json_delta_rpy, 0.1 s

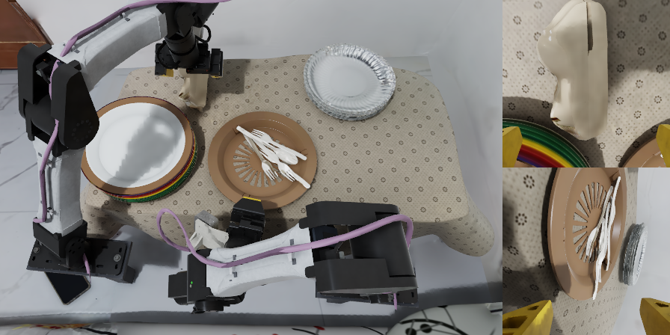R 98 -54 91, 86 -11 -50, 50 -7 86, 60. L 424 113 121, 24 3 -97, 8 -100 -1, 94. Camera -113 -76 784, 42 4 -91, 9 -100 0

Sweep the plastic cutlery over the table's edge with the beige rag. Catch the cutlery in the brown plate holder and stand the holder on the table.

{"done": true}
